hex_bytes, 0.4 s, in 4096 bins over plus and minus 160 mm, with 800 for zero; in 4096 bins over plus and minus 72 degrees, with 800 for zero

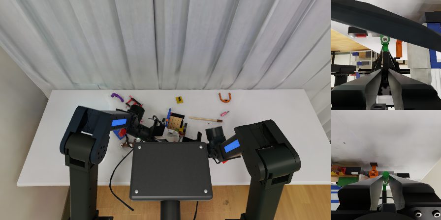R 76 804 273, -72 68 17, -23 0 -97, 12. L 9 753 293, 84 50 -22, 25 0 97, 11. Camera 852, 0 85 52, 100 0 0

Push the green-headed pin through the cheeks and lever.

7FF80380A800800800FFF800800800800800800FFF
